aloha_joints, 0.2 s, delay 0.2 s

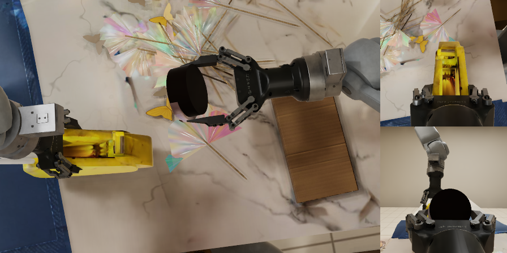R joints -27 40 -44 86 57 25 -53, 391 -4 218, 0 100 0, 100 0 0, 87. L joints -55 -41 129 -115 -55 17 28, 340 187 126, -3 -31 -95, -100 7 1, 66. Camera 153 21 1168, 19 -2 -98, -13 -99 0
[-0.952, -0.711, 2.253, -2.004, -0.952, 0.296, 0.495, 0.65, -0.470, 0.696, -0.772, 1.500, 1.003, 0.444, -0.918, 0.86]

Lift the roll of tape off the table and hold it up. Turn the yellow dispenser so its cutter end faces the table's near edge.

[-0.962, -0.719, 2.253, -1.994, -0.938, 0.278, 0.512, 0.25, -0.475, 0.699, -0.766, 1.502, 1.002, 0.442, -0.921, 0.45]
